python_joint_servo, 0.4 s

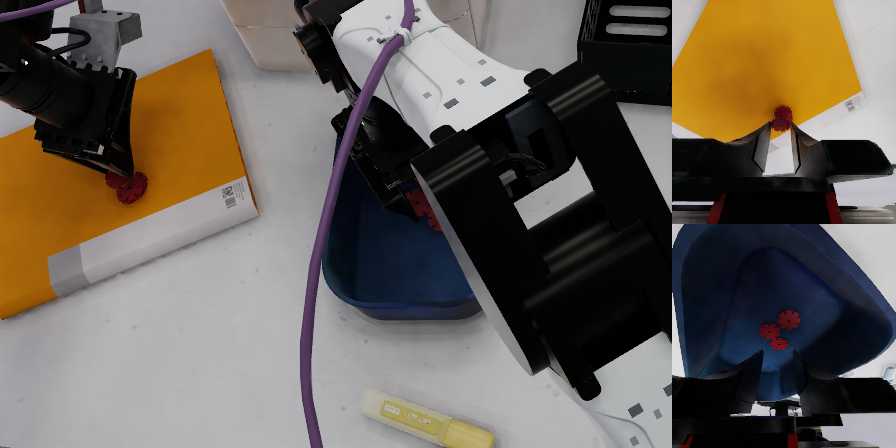R joints 35 133 113 -62 0 0, 368 -48 37, 11 6 -99, 57 -82 1, 47. L joints -1 113 86 -48 3 12, 400 297 63, 26 -6 -96, -22 -97 0, 30. Camera 4 -194 689, 43 31 -85, 14 -95 -27
right.servo_j([0.619, 2.325, 1.978, -1.088, 0.007, 0.004])
right.gripper.move(0.047)
left.servo_j([-0.014, 1.968, 1.506, -0.839, 0.057, 0.202])
left.gripper.move(0.030)

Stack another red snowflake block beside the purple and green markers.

right.servo_j([0.613, 2.366, 1.965, -1.069, -0.002, 0.001])
left.servo_j([-0.021, 1.975, 1.464, -0.795, 0.059, 0.202])
left.gripper.move(0.019)
